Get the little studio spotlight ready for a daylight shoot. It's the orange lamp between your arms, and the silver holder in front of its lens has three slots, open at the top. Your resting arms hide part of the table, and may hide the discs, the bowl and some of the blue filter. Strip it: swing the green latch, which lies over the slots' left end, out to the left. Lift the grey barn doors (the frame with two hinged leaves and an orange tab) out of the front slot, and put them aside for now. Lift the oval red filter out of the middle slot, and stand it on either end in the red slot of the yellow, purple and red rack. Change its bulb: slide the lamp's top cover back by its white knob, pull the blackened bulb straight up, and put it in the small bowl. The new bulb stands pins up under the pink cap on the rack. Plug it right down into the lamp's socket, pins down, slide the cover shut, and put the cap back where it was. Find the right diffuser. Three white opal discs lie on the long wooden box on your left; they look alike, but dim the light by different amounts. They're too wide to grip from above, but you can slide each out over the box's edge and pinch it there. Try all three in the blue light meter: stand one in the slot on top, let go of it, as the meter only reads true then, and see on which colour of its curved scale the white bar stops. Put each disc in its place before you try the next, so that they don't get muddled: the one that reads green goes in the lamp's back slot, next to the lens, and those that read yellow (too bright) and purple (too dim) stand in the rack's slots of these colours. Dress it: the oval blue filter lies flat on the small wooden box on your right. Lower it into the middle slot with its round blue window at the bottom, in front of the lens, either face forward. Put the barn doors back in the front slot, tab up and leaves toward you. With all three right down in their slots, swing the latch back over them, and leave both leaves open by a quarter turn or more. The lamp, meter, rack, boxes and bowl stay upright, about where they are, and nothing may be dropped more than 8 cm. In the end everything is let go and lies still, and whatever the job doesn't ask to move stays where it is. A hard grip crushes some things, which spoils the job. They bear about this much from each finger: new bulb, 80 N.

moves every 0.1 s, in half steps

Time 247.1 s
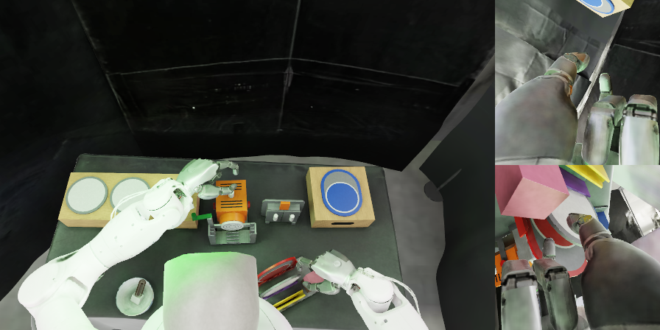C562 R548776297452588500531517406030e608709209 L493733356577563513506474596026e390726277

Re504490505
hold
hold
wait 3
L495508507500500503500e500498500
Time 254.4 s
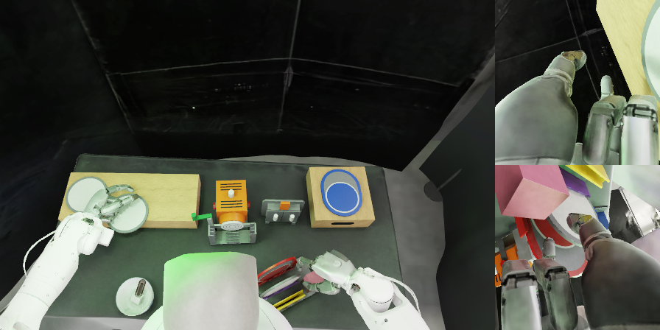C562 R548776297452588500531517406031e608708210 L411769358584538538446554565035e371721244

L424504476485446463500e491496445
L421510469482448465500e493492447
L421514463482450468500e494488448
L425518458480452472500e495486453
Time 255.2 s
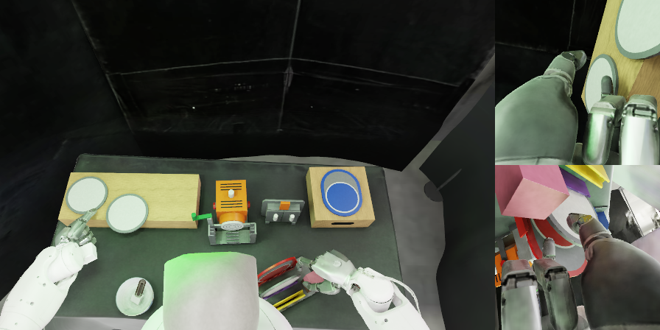C562 R548776297452588500531517406031e608708210 L381774343550523583453588504035e368716224

L466514461483476485500e497482477
L474512467488482489500e499486483
L484510477491486492500e498490488
L491506486495492497500e498494494
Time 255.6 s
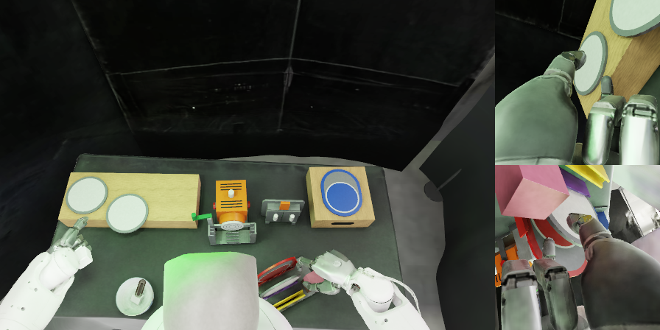C562 R548776297452588500531517406031e608708210 L376776337541526587460591491035e368713221

L496502495e499496498
hold
hold
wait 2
L532520489501502486500e508516491
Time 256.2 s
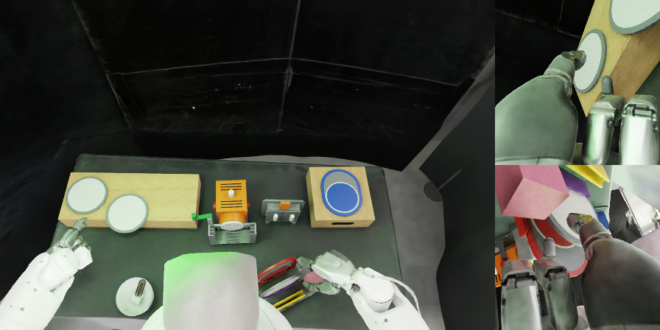C562 R548776297452588500531517406031e608708210 L377777336542526587462592491035e369714220

L607558467508506452500e527554473
L666566458514508429500e545580463
L644540471513506440500e543568473
L564512490507502474500e520532489
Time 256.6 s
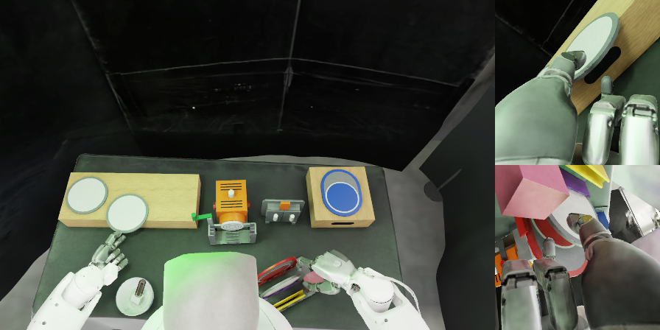C562 R548776297452588500531517406031e608708210 L403787329551501586499600499035e375725215

L510500500
hold
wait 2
L499500511
L498500520
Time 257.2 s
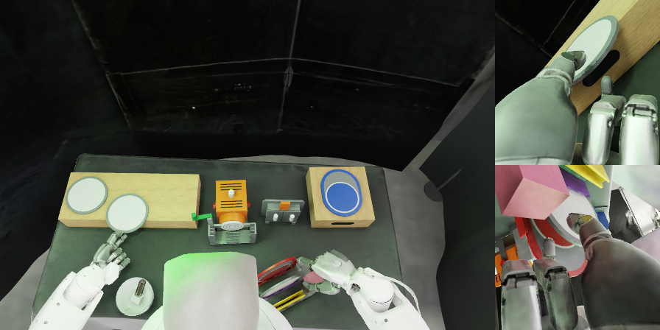C562 R548776297452588500531517406031e608708210 L404787331551500586500600500035e375727216

L498498520
L500498518
L500500518
L500500516
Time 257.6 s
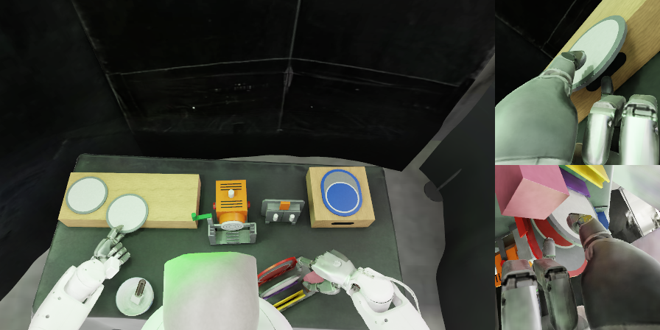C562 R548776297452588500531517406031e608708210 L403787335551500586500600500035e375728219

L499500514
L499500508
L501500502500500500466
L502502499500500500466
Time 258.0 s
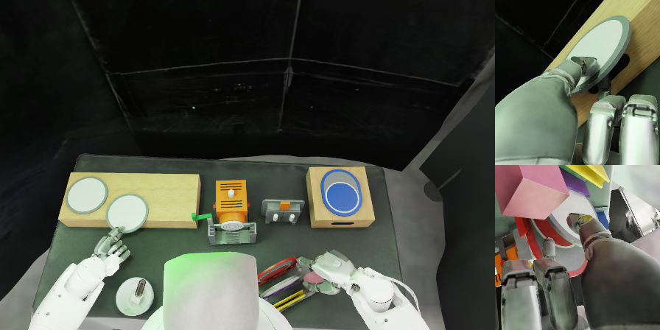C562 R548776297452588500531517406031e608708210 L403787336551500586500600500006e376729220

L500500500500500500494
hold
hold
hold
L500488500
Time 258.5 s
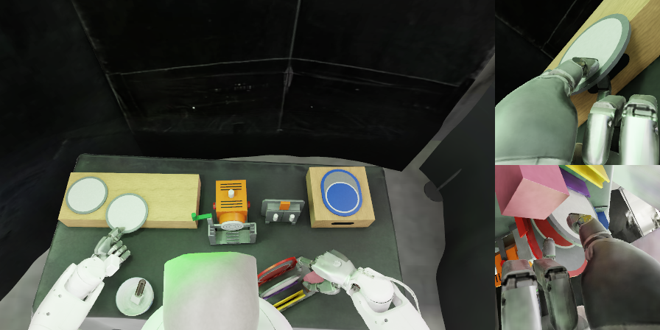C562 R548776297452588500531517406031e608708210 L403786336551500586500600500004e375729220

L500476500
L499474498
L499474498
L502484499
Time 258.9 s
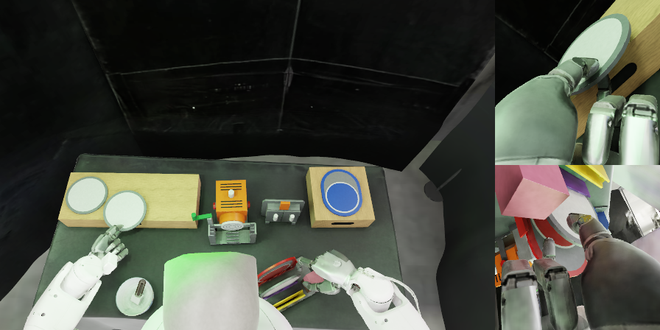C562 R548776297452588500531517406031e608708210 L403781336551499586500600500004e374726219

L502494499
hold
hold
hold
L501498502501502502499e498500501
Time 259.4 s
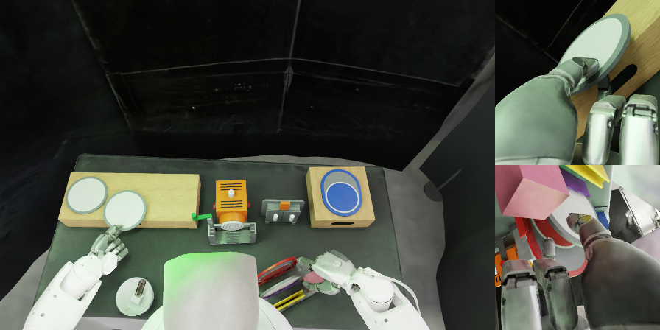C562 R548776297452588500531517406031e608708210 L403781336551500586500600500004e374726219

L505492506505504503499e500500503
L510482512510508510499e499500506
L517472517517512515499e498500510
L525464521522514518499e497500513
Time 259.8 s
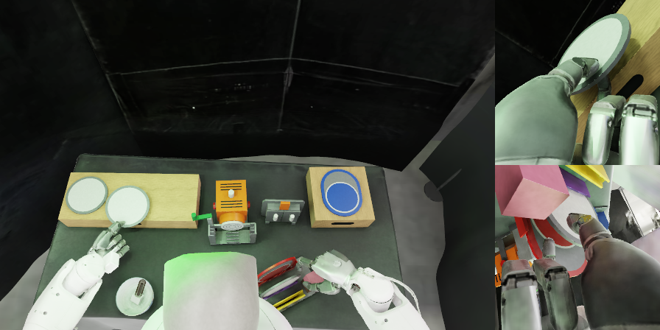C562 R548776297452588500531517406031e608708210 L406777338557496582493599510004e374726220

L530456522526518523499e499500514
L539448523531522526499e497500515
L546442522535526528499e497500518
L555436517540530530499e496500521
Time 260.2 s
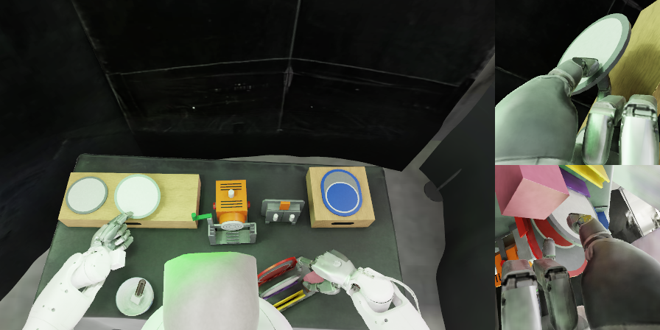C562 R548776297452588500531517406031e608708210 L415766343572491569478591536004e373726224

L564434512542532530499e496498521
L572434503544534532499e495498522
L577434494545538533499e495496522
L581438483546540535499e495496522
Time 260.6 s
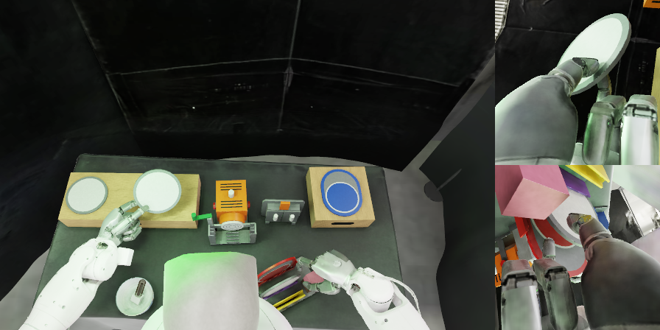C562 R548776297452588500531517406031e608708210 L430753343590492544472567569004e372725228

L584446473546542535499e496494524
L583456463545546533499e496494524
L580464456543546534499e496492524
L575476447541546534499e495492522
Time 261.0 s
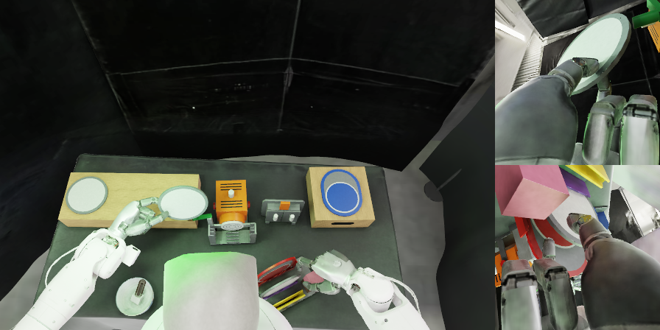C562 R548776297452588500531517406031e608708210 L447744334599508511487534593004e371724233

L569488442539546535499e495490522
L559498439536546535499e496490521
L548508438533546535499e495490519
L538518439531544534499e497490518
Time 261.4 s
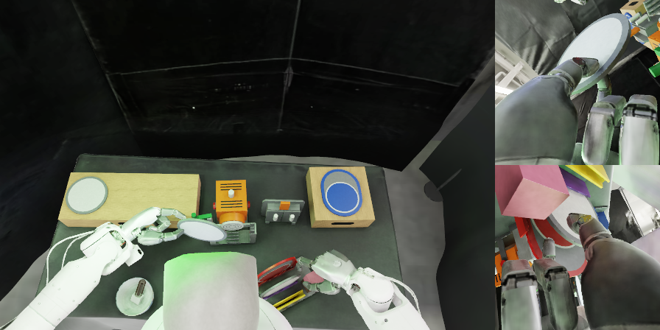C562 R548776297452588500531517406031e608708210 L459745322592535482516509598004e370722237

L529524443526540533499e495490517
L517528448524538532499e497490515
L506530454522534531499e496490514
L501530460518530529499e497490513
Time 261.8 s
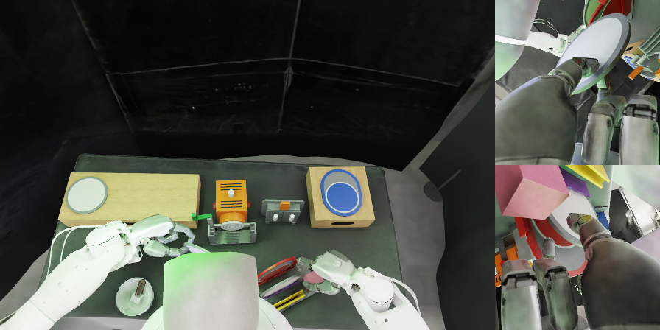C562 R548776297452588500531517406031e608708210 L462751311574559468541499591004e370720240

L496528467514528527499e497492513
L493526472513524523499e498492510
L491522479511518520499e498492507
L490518485508514516499e499494506
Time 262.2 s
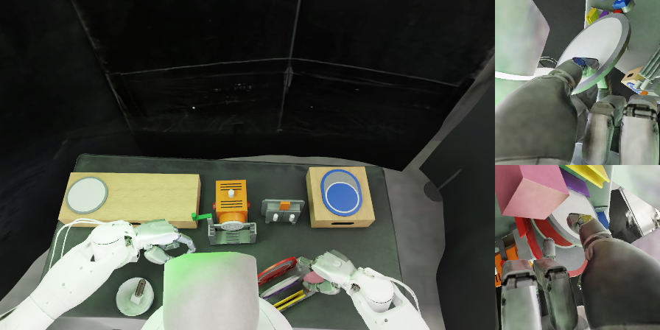C562 R548776297452588500531517406031e608708210 L461756306557573463555499584004e369718242

L492512491506510513499e499496506
L495508494503506507499e500498503
L499502498e500500500
hold
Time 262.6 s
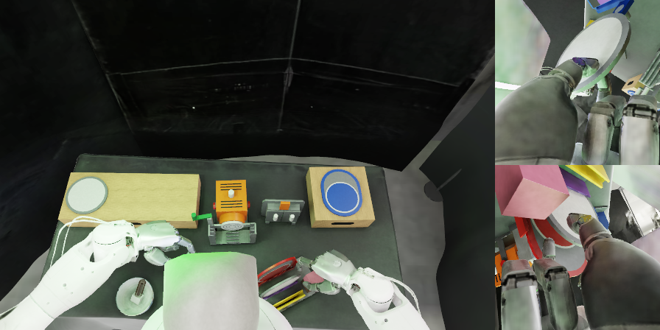C562 R548776297452588500531517406031e608708210 L460757305552576462558500581004e369718243

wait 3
L499512498500498500499
L497524497500494500499
L497522497
L499522498
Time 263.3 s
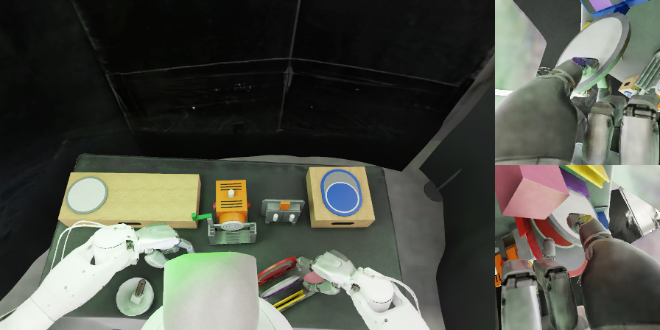C562 R548776297452588500531517406031e608708210 L460761305553577464556500583004e369718242

L500524500
L500516500
L500514500
L500518500
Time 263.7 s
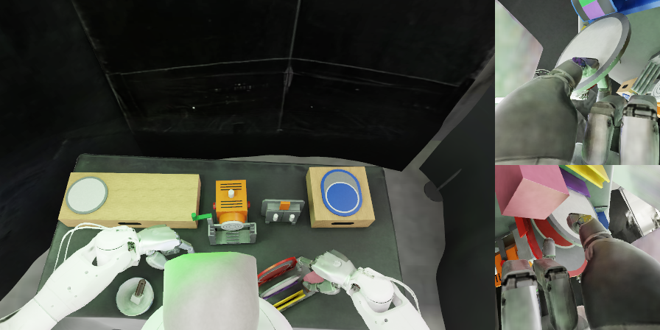C562 R548776297452588500531517406031e608708210 L459765305553577464556500583004e370720242

L500516500
L500516500
L502516499
L502514499e499496506
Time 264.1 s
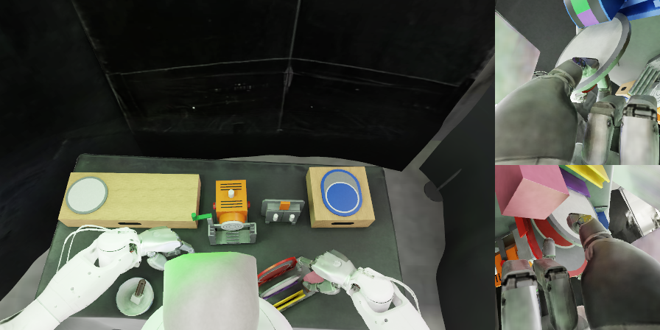C562 R548776297452588500531517406031e608708210 L460769304553576464556500583004e370722242

L500512500e498494507
L498510501
L500510500
L500510500
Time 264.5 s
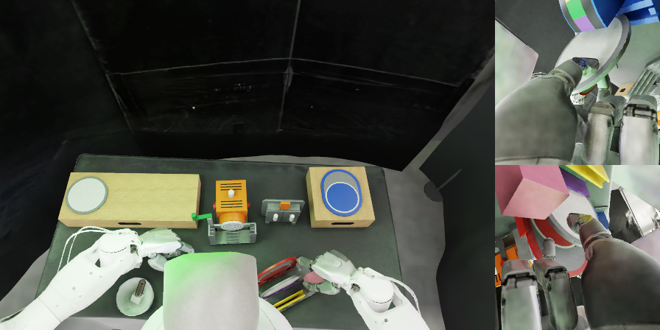C562 R548776297452588500531517406031e608708210 L459771305553576464556500583004e370721242

L500508500
L500508500
L500508500
L500504500
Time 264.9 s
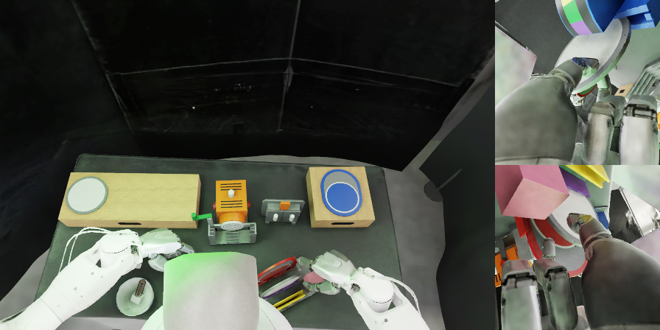C562 R548776297452588500531517406031e608708210 L459773305553576464556500583004e371722242

L500504500
L502506499
L502508499
L500508500e498492507
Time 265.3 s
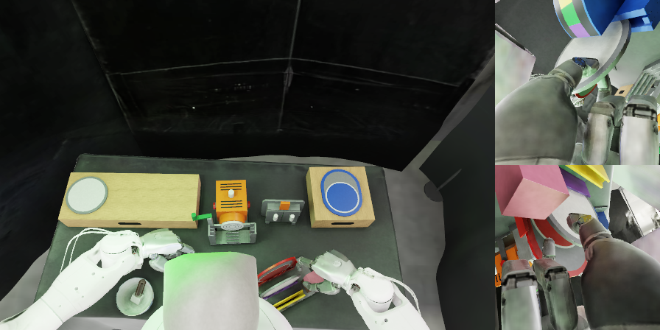C562 R548776297452588500531517406031e608708210 L460774304553576464556500583004e371723243

L500506500e496490508
L498506501
L498508501
L500508500
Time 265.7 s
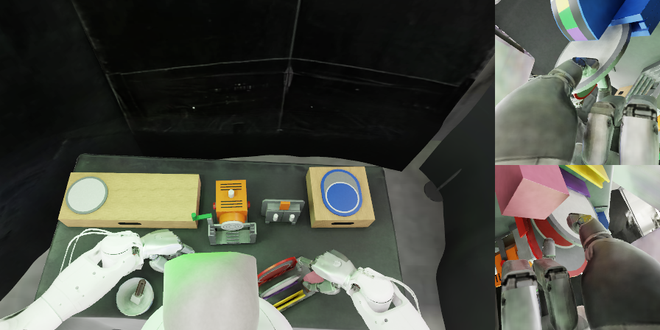C562 R548776297452588500531517406031e608708210 L459775305553576464556500583004e371722244

hold
hold
hold
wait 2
L500500500500500500532
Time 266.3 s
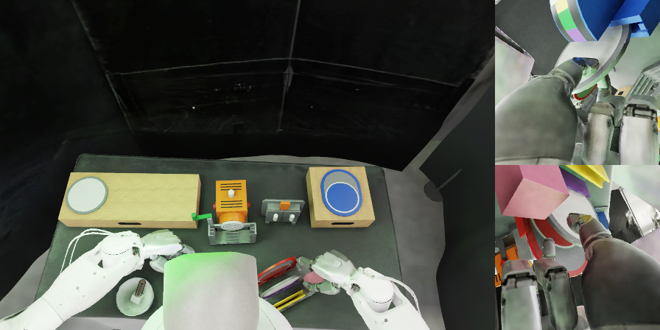C562 R548776297452588500531517406031e608708210 L460776304553576464556500583008e371722244

L500500500500500500532
L500500500500500500521
hold
hold
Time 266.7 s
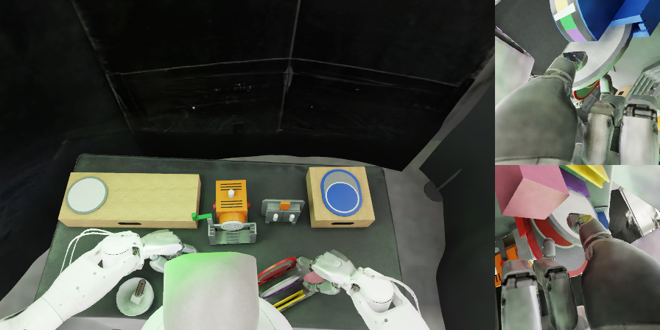C562 R548776297452588500531517406031e608708210 L460776304553576464556500583031e371722244

hold
hold
hold
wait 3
L492492506
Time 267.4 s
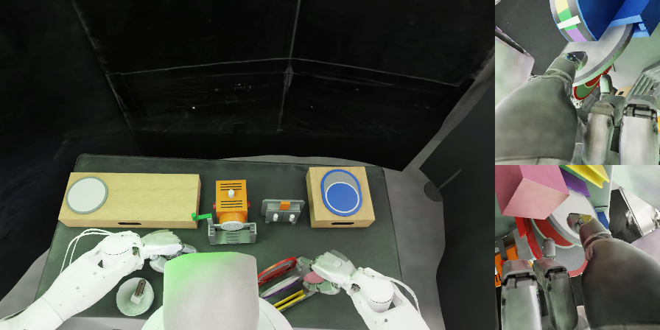C562 R548776297452588500531517406031e608708210 L460776304553576464556500583031e371722244

L486484511
L483480514
L483480514
L489486509
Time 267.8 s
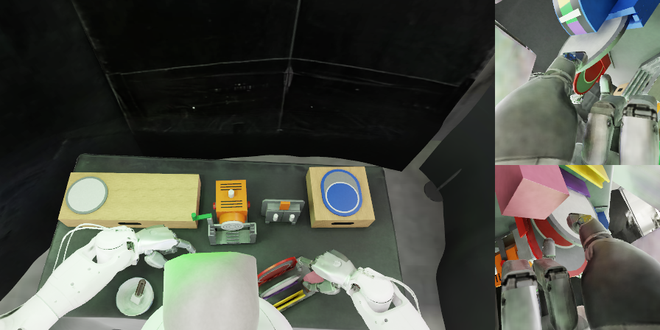C562 R548776297452588500531517406031e608708210 L456772307553576464556500583031e370720244

L495494504
L500500500
L500500500
hold
L509492495497502497500e499496508
L529478482494510492500e499484524
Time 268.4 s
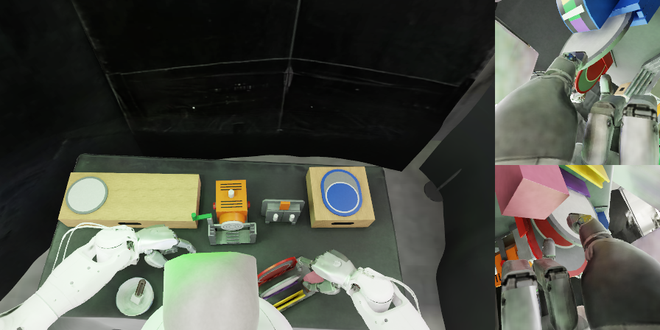C562 R548776297452588500531517406031e608708210 L458770306554575461558501582031e370719245

L535468474492516491500e496476534
L524474478494514492500e496478527
L509488492497506497500e499488511
hold
